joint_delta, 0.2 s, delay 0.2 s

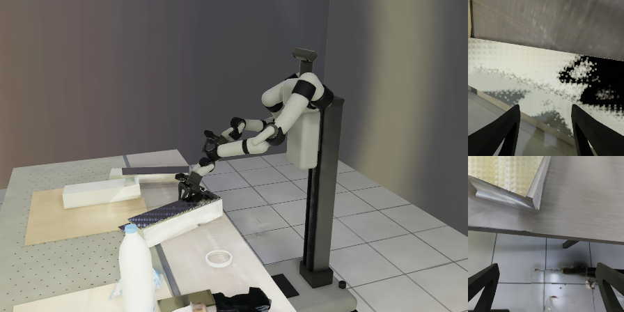R joints 34 42 17 -150 37 59 19, 429 -284 89, 73 -13 -67, 3 -98 22, 89. L joints -37 3 -49 -59 -30 56 -28, 652 106 36, 52 21 -83, -77 -30 -56, 45. Torso joints 690. Base. Camera 1049 1776 868, -33 -88 -34, -94 35 0

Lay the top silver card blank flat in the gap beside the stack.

R500500500500500500500499 L512467531553472463522501 B500500500
